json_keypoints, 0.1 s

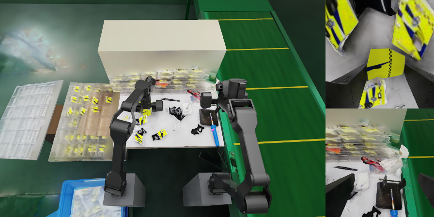R 352 -223 280, 77 2 -64, 2 -100 -1, 86. L 409 112 14, -3 1 -100, 2 -100 -1, 48. Camera -87 34 933, 49 -2 -87, -1 -100 1
{"right": {"points": [259.5, -226.0, 356.3, 350.5, -170.2, 280.0, 352.9, -276.2, 279.0]}, "left": {"points": [412.5, 110.1, 133.7, 409.7, 77.8, 13.3, 408.3, 145.3, 14.2]}}

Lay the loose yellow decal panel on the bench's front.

{"right": {"points": [259.5, -225.9, 356.3, 350.5, -170.2, 280.1, 352.9, -276.2, 279.1]}, "left": {"points": [412.6, 110.1, 133.6, 409.7, 80.8, 13.3, 408.4, 142.3, 14.0]}}
